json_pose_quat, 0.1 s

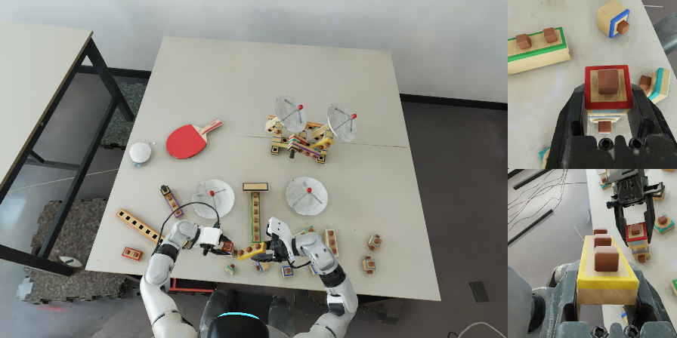R 252 -16 177, -9 89 -44, 90 -11 -42, 31. L 286 74 57, -15 -84 -53, -99 17 2, 31. Camera 65 -12 1050, 47 2 -88, 6 -100 1
{"right": {"position": [0.252, -0.016, 0.177], "rotation": [0.466, -0.703, -0.475, -0.250], "gripper": 0.031}, "left": {"position": [0.286, 0.074, 0.057], "rotation": [0.376, 0.566, -0.666, 0.307], "gripper": 0.031}}

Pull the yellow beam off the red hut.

{"right": {"gripper": 0.000}, "left": {"position": [0.287, 0.075, 0.055], "rotation": [0.375, 0.567, -0.665, 0.309], "gripper": 0.000}}
